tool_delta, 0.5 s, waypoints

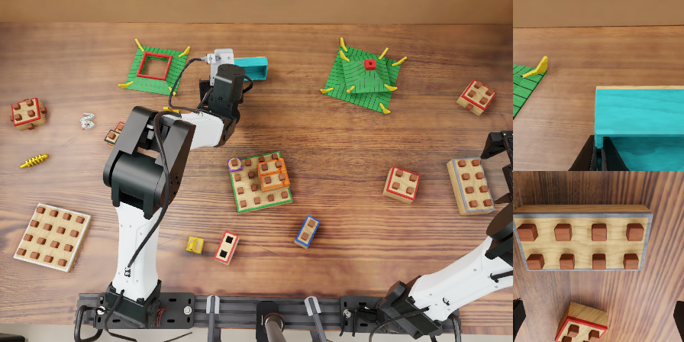R 479 723 264, -14 99 -2, 6 -1 -100, 94. L -104 788 563, -18 45 88, 98 11 14, 4. Camera 837, -1 93 36, 100 1 0

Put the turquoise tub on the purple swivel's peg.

R500500500500501499501 L584509449489483535496
